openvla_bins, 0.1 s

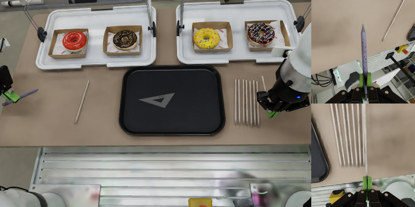R 329 25 652, 7 49 87, 99 9 -13, 3. L -431 -17 692, 55 72 43, 83 -41 -38, 9. Camera 712, -7 -43 -90

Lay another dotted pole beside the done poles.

130 134 138 128 128 128 1 128 128 128 128 128 128 0
